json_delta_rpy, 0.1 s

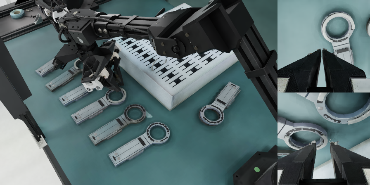R -86 -12 26, 27 -36 -89, 81 59 0, 16. L -120 251 82, 0 -7 -100, -3 -100 7, 0. Camera -301 -386 510, 39 51 -77, 79 -62 -1

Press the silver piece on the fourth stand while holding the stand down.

{"right": {"position": {"x": -6.5, "y": -3.6, "z": 5.3}, "rotation": {"roll": 6.8, "pitch": 1.6, "yaw": 1.8}, "grip": 0.24}}
